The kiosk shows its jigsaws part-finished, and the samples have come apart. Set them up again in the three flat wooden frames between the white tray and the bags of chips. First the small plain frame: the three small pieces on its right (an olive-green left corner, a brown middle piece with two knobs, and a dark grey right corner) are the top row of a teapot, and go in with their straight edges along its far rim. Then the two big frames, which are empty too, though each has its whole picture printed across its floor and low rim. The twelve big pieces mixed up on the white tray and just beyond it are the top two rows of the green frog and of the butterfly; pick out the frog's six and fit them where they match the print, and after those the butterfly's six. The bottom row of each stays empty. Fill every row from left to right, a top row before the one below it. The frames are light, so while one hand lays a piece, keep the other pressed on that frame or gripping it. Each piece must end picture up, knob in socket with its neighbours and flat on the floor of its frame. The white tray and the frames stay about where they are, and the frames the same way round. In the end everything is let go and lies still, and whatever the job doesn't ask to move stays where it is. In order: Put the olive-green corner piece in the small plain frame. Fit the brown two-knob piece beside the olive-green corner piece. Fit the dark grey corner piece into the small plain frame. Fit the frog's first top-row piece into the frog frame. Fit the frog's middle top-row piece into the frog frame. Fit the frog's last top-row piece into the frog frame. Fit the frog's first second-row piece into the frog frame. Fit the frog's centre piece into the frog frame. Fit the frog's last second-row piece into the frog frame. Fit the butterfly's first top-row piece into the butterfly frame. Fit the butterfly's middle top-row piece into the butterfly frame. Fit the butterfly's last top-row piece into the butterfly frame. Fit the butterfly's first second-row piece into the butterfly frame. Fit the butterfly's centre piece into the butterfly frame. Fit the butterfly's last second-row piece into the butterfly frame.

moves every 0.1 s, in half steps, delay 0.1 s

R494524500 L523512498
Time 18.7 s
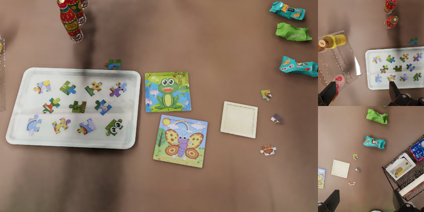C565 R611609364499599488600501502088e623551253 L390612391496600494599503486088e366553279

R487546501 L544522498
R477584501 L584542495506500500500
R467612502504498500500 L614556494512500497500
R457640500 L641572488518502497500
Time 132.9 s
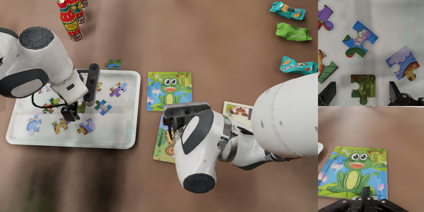C565 R513714347496562578600500505000e573575270 L431717350500600499491499400088e370564301

R502536493493500498500 L496498500
R502536493493500498500 L496496500
R502536493493500498500 L497496499
R502536493493500498500 L498496501
R502536493493500498500 L498496501
R502536493493500498500 L498496501
R502536493493500498500 L498496501
R502536493493500498500 L498496501
R502536493493500498500 L498496501
R502536493493500498500
R502536493493500498500
R502536493493500498500
R502536493493500498500
R502536493493500498500
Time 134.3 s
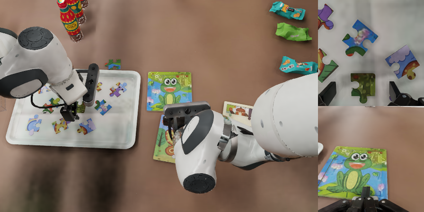C565 R513714347496562578600500505000e573575270 L430717350500600499491499400088e370564301

R502536493493500498500
R502536493493500498500 L500500500500502500460
R502536493493500498500 L500500500500502500460
R502536493493500498500 L500502500500502500460
R502536493493500498500 L500502500500502500460
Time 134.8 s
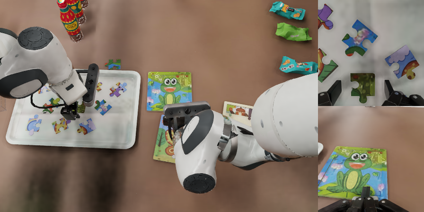C565 R513714347496562578600500505000e573575270 L430717350500600499491499400064e370564301

R502536493493500498500 L500500500500500500460
R502536493493500498500 L500500500500500500460
R502536493493500498500 L500500500500500500460
R502536493493500498500 L499502498500500500460
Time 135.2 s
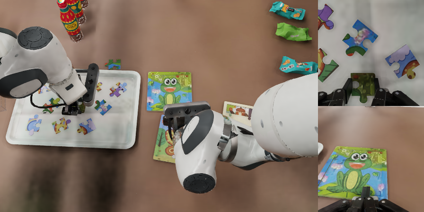C565 R513714347496562578600500505000e573575270 L430716350500600499491499400040e370564301

R502536493493500498500 L500502500500500500460
R502536493493500498500 L500502500500500500460
R502536493493500498500
R502536493493500498500
R501536491493500498500 L517482504
R502536493493500498500 L531462507
R502536493493500498500 L572446519500480500490
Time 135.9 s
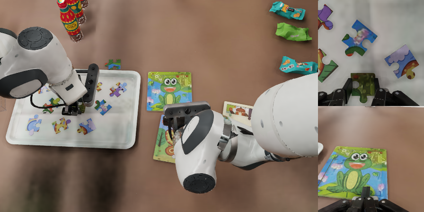C565 R513714347496562578600500505000e573575270 L431716350501600500490500400040e370564300

R502536493493500498500 L604438530499458503490
R502536493493500498500 L645442540497430503490
R502536493493500498500 L676450545497412503490
R502536493493500498500 L698468545494402502490
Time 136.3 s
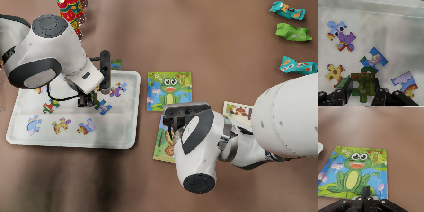C565 R513714347496562578600500505000e573575270 L444708354501600502510502400040e375564299

R502536493493500498500 L706488548494398500490
R502536493493500498500 L705510553491394499490
R502536493493500498500 L705524557488392498490
R502536493493500498500 L703536558488392498490
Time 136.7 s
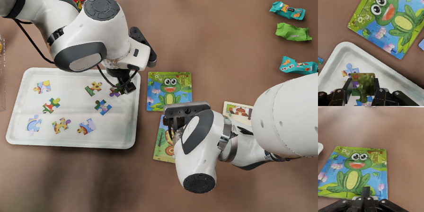C565 R513714347496562578600500505000e573575270 L472701360501600504555503416040e388570303

R502536493493500498500 L704542560489392500490
R502536493493500498500 L685550554489392500490
R502536493493500498500 L666554546491394499490
R501536491493500498500 L628558536492406501490
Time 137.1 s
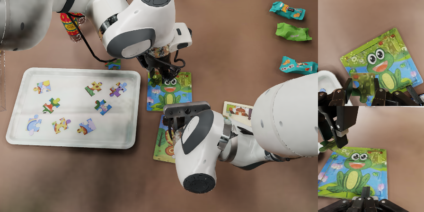C565 R513714347496562578600500505000e573575270 L501703368501600503592500460040e406588308

R501536491493500498500 L597560529494418500490
R502536493493500498500 L564556520494444500490
R502536493493500498500 L541550512494466500490
R502536493493500498500 L524542506494480500490
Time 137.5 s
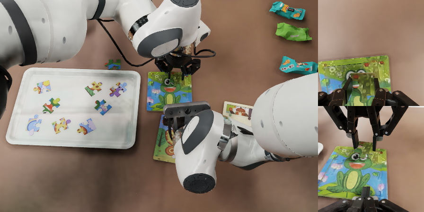C565 R513714347496562578600500505000e573575270 L511709371501600503599500488040e415600309

R501536491493500498500 L515536500494488500490
R502536493493500498500 L513528495494492500490
R502536493493500498500 L512524493494492500490
R502536493493500498500 L512520491494494500490
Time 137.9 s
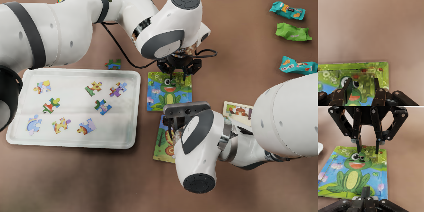C565 R513714347496562578600500505000e573575270 L512712373501600502600499493040e417605309

R502536493493500498500 L511516489496494501490
R501536491493500498500 L511516489496494501490
R502536493493500498500 L511514489496494501490
R502536493493500498500 L509514490496494501490
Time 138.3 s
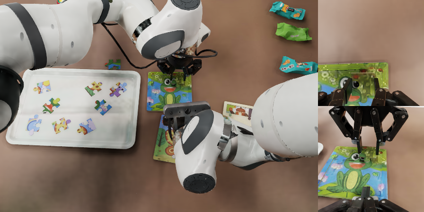C565 R513714347496562578600500505000e573575270 L512713372501600502600499493040e417606309

R502536493493500498500 L508514493496496501490
R502536493493500498500 L507510495
R502536493493500498500 L504506499
R501536491493500498500
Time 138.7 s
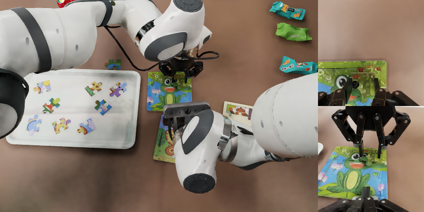C565 R513714347496562578600500505000e573575270 L513715371500600500600500495040e418607309

R502536493493500498500
R502536493493500498500 L498496501
R502536493493500498500
R501536491493500498500
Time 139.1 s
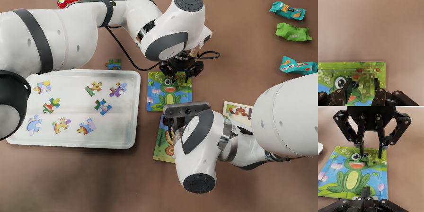C565 R513714347496562578600500505000e573575270 L513715372500600500600500495040e419608309

R501536491493500498500
R502536493493500498500
R502536493493500498500
R502536493493500498500
R502536493493500498500
R502536493493500498500
R502536493493500498500
R502536493493500498500
R502536493493500498500
R502536493493500498500
R501536491493500498500
R501536491493500498500
R502536493493500498500 L502500499
R502536493493500498500 L505500502
R502536493493500498500 L508502503
R502536493493500498500 L510502505
R502536493493500498500 L513502506
R502536493493500498500 L514504508
R501536491493500498500 L514504509
R501536491493500498500 L514506509
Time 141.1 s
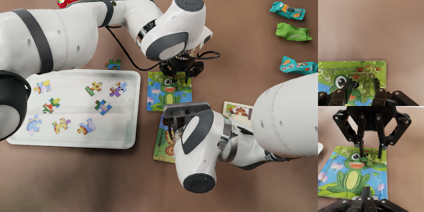C565 R513714347496562578600500505000e573575270 L513714371500600500600500495040e419608309

R502536493493500498500 L514508509
R502536493493500498500 L514508509
R502536493493500498500 L514510509
R502536493493500498500 L514508509
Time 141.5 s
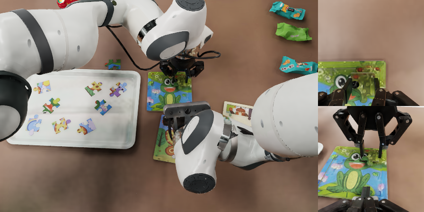C565 R513714347496562578600500505000e573575270 L514715371500600500600500495040e419609309

R502536493493500498500 L512506508
R501536491493500498500 L507500508
R501536491493500498500 L504498505
R502536493493500498500 L501494504
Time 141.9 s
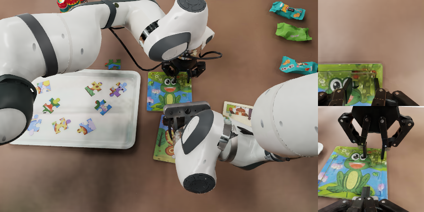C565 R513714347496562578600500505000e573575270 L515716372500600500600500495040e420612309

R502536493493500498500 L498496501
R502536493493500498500
R502536493493500498500 L497500497
R502536493493500498500 L497500497
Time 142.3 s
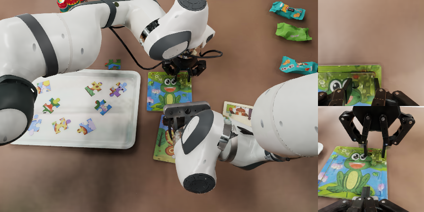C565 R513714347496562578600500505000e573575270 L516715372500600500600500495040e420612309

R502536493493500498500 L497500497
R501536491493500498500 L497500497
R501536491493500498500 L497500497
R501536491493500498500 L497500497
R502536493493500498500 L497500497
R502536493493500498500
R502536493493500498500
R502536493493500498500
R501536491493500498500 L498496501
R501536491493500498500 L498496501
R502536493493500498500 L498496501
R502536493493500498500 L498496501
R502536493493500498500
R502536493493500498500
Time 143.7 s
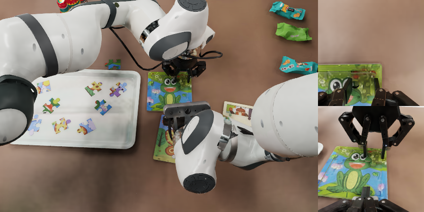C565 R513714347496562578600500505000e573575270 L515715372500600500600500495040e420612309

R501536491493500498500
R501536491493500498500
R502536493493500498500
R502536493493500498500
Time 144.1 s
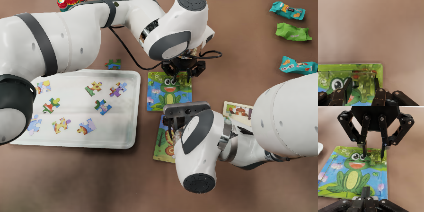C565 R513714347496562578600500505000e573575270 L515715372500600500600500495040e420611309

R501536491493500498500
R502536493493500498500 L503500503
R502536493493500498500 L505500502
R502536493493500498500 L505500502
R501536491493500498500 L505500502
R501536491493500498500 L503500503
R501536491493500498500 L504500505
R502536493493500498500 L505500502
R501536491493500498500 L505500502
R501536491493500498500 L503500503
R502536493493500498500 L503502503
R501536491493500498500 L503502503
R501536491493500498500 L503502501
R501536491493500498500 L503504501
R502536493493500498500 L503504501
R501536491493500498500 L503504501
R501536491493500498500 L503504501
R501536491493500498500 L502504499
R501536491493500498500 L502504499
R501536491493500498500
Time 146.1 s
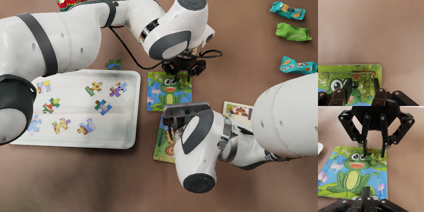C565 R513714347496562578600500505000e573575270 L515715373500600500600500495040e420612309

R501536491493500498500
R501536491493500498500
R501536491493500498500
R502536493493500498500
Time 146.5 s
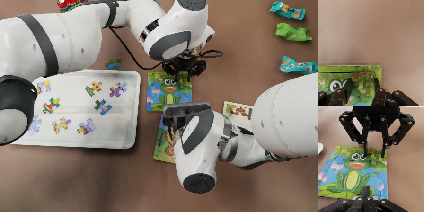C565 R513714347496562578600500505000e573575270 L516715373501600500600499495040e420612309

R502536493493500498500
R501536491493500498500
R501536491493500498500
R502536493493500498500 L492498497498498501490
R501536491493500498500 L487496494
R501536491493500498500 L486496492
R501536491493500498500 L484494493
R501536491493500498500 L484494493
R501536491493500498500 L487496494
R501536491493500498500 L490496495
R501536491493500498500 L490496497
R501536491493500498500 L493498498
R502536493493500498500 L494498500
R501536491493500498500 L494498500
R501536491493500498500 L494498500
R501536491493500498500 L494500502
R501536491493500498500 L494500502
R501536491493500498500 L494500500
R501536491493500498500 L496498500
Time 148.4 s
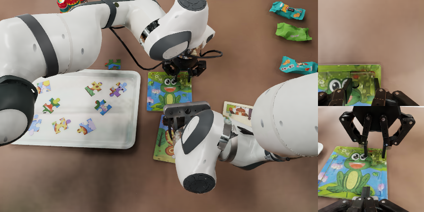C565 R513714347496562578600500505000e573575270 L516715372501600500600499496040e420612309

R501536491493500498500
R501536491493500498500
R501536491493500498500
R501536491493500498500
R501536491493500498500
R501536491493500498500
R502536493493500498500
R501536491493500498500
R501536491493500498500
R501536491493500498500 L500498500
R502536493493500498500 L502498499
R501536491493500498500
R501536491493500498500
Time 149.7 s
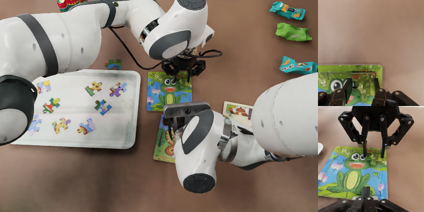C565 R513714347496562578600500505000e573575270 L515715373500600500600500496040e420612309

R501536491493500498500
R501536491493500498500
R501536491493500498500
R502536493493500498500
R501536491493500498500
R501536491493500498500
R501536491493500498500 L500500500500498500514
R501536491493500498500 L500500500500498500507
R501536491493500498500 L500500500500500500507
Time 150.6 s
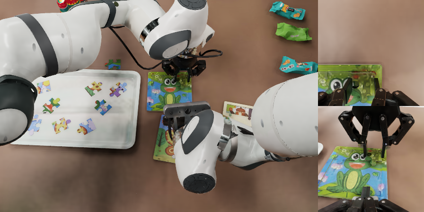C565 R513714347496562578600500505000e573575270 L515715372500600500600500496043e420612309

R501536491493500498500
R501536491493500498500
R501536491493500498500
R501536491493500498500
R501536491493500498500
R501536491493500498500
R501536491493500498500
R501536491493500498500 L488482496
R501536491493500498500 L477464492
R501536491493500498500 L443452480500490500500
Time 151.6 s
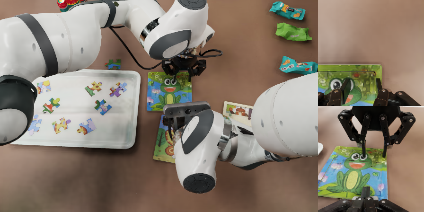C565 R513714347496562578600500505000e573575270 L515715372500600500600500496046e420611309

R501536491493500498500 L408444467500478500500
R501536491493500498500 L368448453500464500500
R501536491493500498500 L337456441502456499500
R501536491493500498500 L314468431502450499500
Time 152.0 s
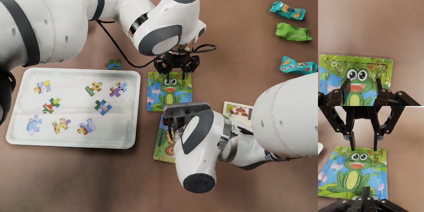C565 R513714347496562578600500505000e573575270 L507708370501600499600499507046e414598308

R501536491493500498500 L302480423503448501500
R501536491493500498500 L295492415501446502540
R501536491493500498500 L299498414503446501540
R502536493493500498500 L308504416504446499538
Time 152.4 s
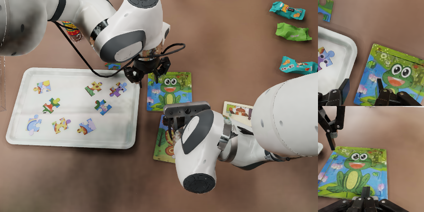C565 R513714347496562578600500505000e573575270 L484706363499600499595501532054e402579303

R501536491493500498500 L316508420506446498528
R501536491493500498500 L339516430505446496519
R501536491493500498500 L362520438505446496509
R501536491493500498500 L403526454505452496500
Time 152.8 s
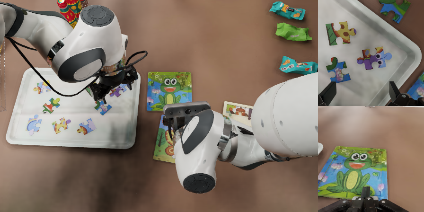C565 R513714347496562578600500505000e573575270 L460709354498600498583502556088e393568296

R501536491493500498500 L434528468505458496500
R501536491493500498500 L467526481505472496500
R501536491493500498500 L485524489505484496500
R501536491493500498500 L495520493505492496500
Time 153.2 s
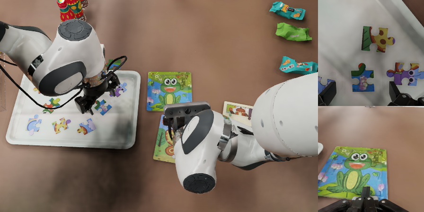C565 R513714347496562578600500505000e573575270 L449714349498600498570502571088e390565293

R501536491493500498500 L501520497505496496500
R501536491493500498500 L504520499505498496500
R501536491493500498500 L504520500
R502536493493500498500 L503516501
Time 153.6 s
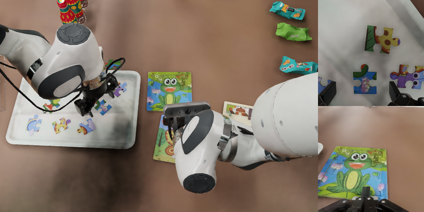C565 R513714347496562578600500505000e573575270 L449715348499600498569502572088e391565294

R501536491493500498500 L503512501
R501536491493500498500 L503508501
R501536491493500498500 L503506501
R501536491493500498500 L503506501
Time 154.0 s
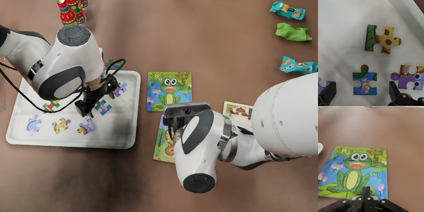C565 R513714347496562578600500505000e573575270 L449716348499600499569502572088e391566294

R501536491493500498500 L501506502
R501536491493500498500 L498506501
R501536491493500498500 L498504501
R501536491493500498500
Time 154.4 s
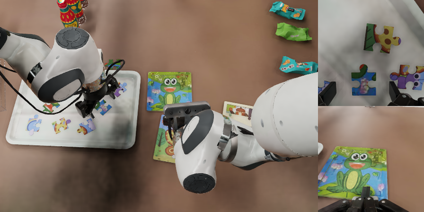C565 R513714347496562578600500505000e573575270 L449717348501600500569500573088e391566294

R501536491493500498500
R501536491493500498500
R501536491493500498500
R501536491493500498500
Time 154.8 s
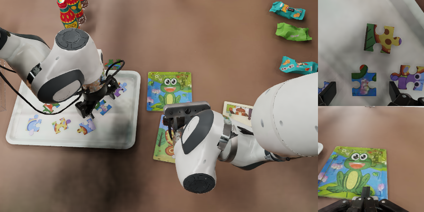C565 R513714347496562578600500505000e573575270 L449717348500600500569499572088e391566294

R501536491493500498500 L501498502
R501536491493500498500 L501498504
R501536491493500498500 L501496504
R502536493493500498500 L501496504
R501536491493500498500 L501496504
R501536491493500498500 L501496504
R501536491493500498500 L501496504
R502536493493500498500 L501496504
R501536491493500498500 L501496502
R501536491493500498500
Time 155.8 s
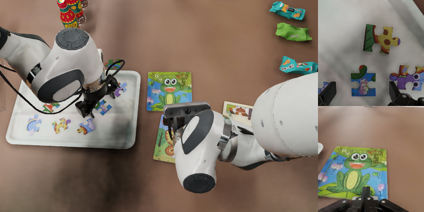C565 R513714347496562578600500505000e573575270 L449717349501600501569499572088e391566294

R501536491493500498500
R501536491493500498500
R501536491493500498500
R501536491493500498500
R501536491493500498500
R501536491493500498500 L497500499498500501460
R501536491493500498500 L497500499498500501460
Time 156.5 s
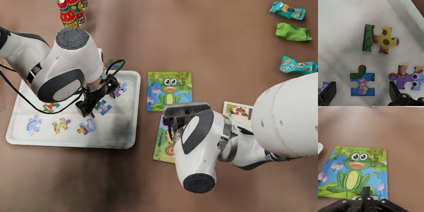C565 R513714347496562578600500505000e573575270 L449717349501600501569499572086e391566294

R501536491493500498500 L497500499498500501460
R502536493493500498500 L500500500500500500460
R501536491493500498500 L500500500500500500460
R501536491493500498500 L500500500500500500460
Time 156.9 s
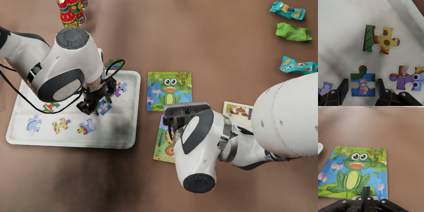C565 R513714347496562578600500505000e573575270 L449717349500600500569500572048e391566294

R501536491493500498500 L502502499500500500460
R501536491493500498500 L500504500500500500461
R501536491493500498500 L500504500500500500461
R501536491493500498500 L500504500500500500461
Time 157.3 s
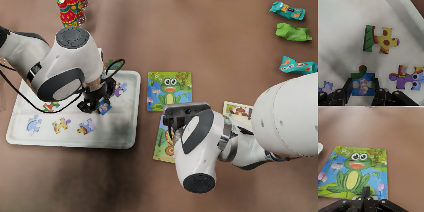C565 R513714347496562578600500505000e573575270 L449716349500600501569500572039e391566294

R501536491493500498500
R501536491493500498500
R501536491493500498500
R501536491493500498500 L504490500
R501536491493500498500 L507476502
R501536491493500498500 L522460506500528500490
R501536491493500498500 L536446510500554500490
R502536493493500498500 L557438514500588500490
R502536493493500498500 L570438520500608500490
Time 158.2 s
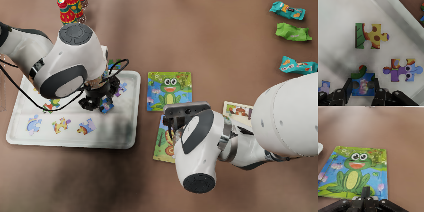C565 R513714347496562578600500505000e573575270 L453712350500600500582499557039e391565294

R501536491493500498500 L581448526500622500490
R501536491493500498500 L588458528500628500490
R501536491493500498500 L593476530498630501490
R501536491493500498500 L599490532498630501490
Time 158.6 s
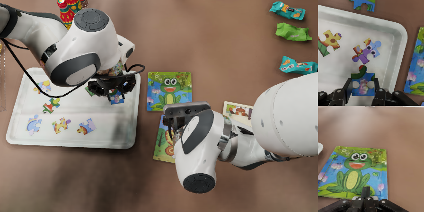C565 R513714347496562578600500505000e573575270 L465704353501600501600499498039e391567296

R501536491493500498500 L601502533498630501490
R501536491493500498500 L604510535496630501490
R501536491493500498500 L604518535496632501490
R501536491493500498500 L606522534496632501490
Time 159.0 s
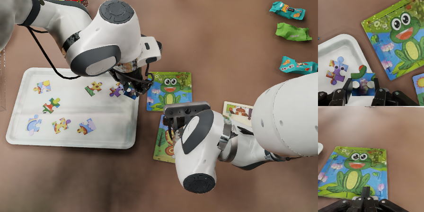C565 R513714347496562578600500505000e573575270 L477704357500600501583501444039e394572301

R501536491493500498500 L594528532496632500490
R501536491493500498500 L584532527496630500490
R501536491493500498500 L562534521496616500490
R501536491493500498500 L544534515496600500490
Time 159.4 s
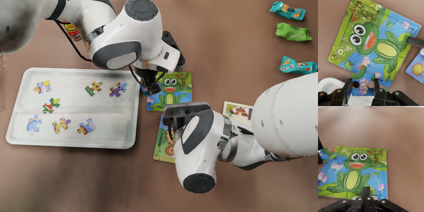C565 R513714347496562578600500505000e573575270 L488707361500600501532501405039e398581308

R501536491493500498500 L529532508496566500490
R501536491493500498500 L519528503496540500490
R501536491493500498500 L513524499497520499490
R501536491493500498500 L512520497498512501490
